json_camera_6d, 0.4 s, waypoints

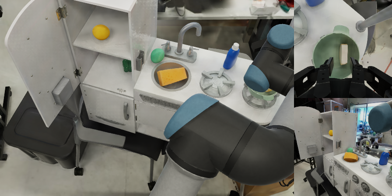R 441 -74 1186, 20 35 91, 94 -33 -8, 34. Camera 1138, 0 -57 -82
{"arm": {"position": [0.441, -0.074, 1.186], "rotation": [-0.274, -0.874, 0.400, 0.940, -0.331, -0.079], "gripper": 0.034}}

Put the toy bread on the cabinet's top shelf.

{"arm": {"position": [0.453, -0.058, 1.231], "rotation": [-0.249, -0.880, 0.404, 0.946, -0.311, -0.094], "gripper": 0.034}}
